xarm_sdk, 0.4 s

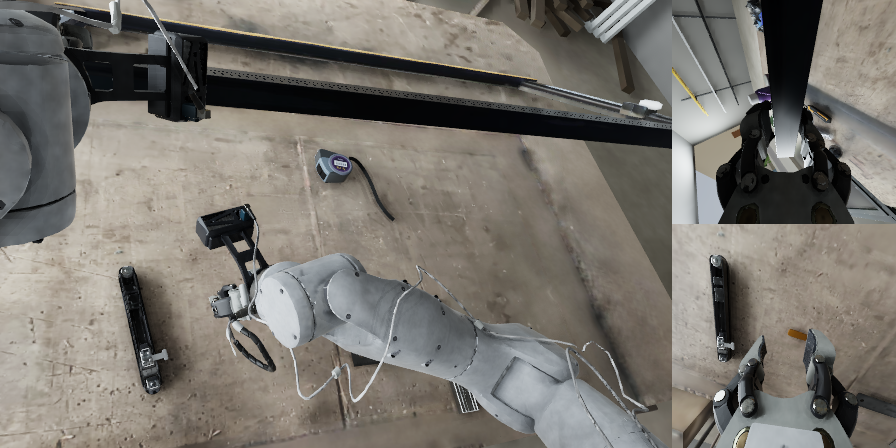R 412 67 70, 40 20 -89, 34 -94 -5, 54. L 521 263 374, 80 -1 -60, -60 -2 -80, 33. Camera 147 196 731, 47 -39 -79, -20 -92 33
right.set_servo_cartesian([412.3, 67.3, 69.6, -176.6, -26.4, 18.6])
right.set_gripper_position(381)
left.set_servo_cartesian([520.8, 263.0, 374.1, -126.9, -1.4, -90.0])
left.set_gripper_position(235)

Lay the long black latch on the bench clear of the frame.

right.set_servo_cartesian([407.9, 172.4, 67.4, -174.1, -27.5, 12.3])
right.set_gripper_position(386)
left.set_servo_cartesian([520.9, 263.2, 374.3, -126.9, -1.4, -90.0])
left.set_gripper_position(0)
